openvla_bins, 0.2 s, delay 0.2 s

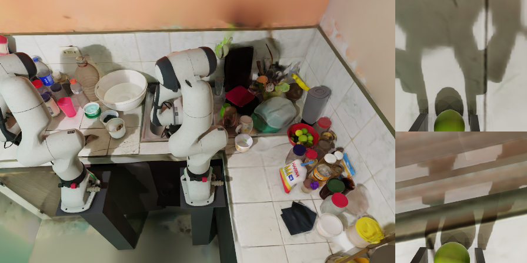R -128 63 1443, -3 74 68, 99 12 -9, 44. L -987 95 1419, 0 62 78, 100 -4 3, 40. Camera 1189, 0 -62 -78

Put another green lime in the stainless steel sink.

128 128 128 128 128 128 12 128 128 128 128 128 128 1
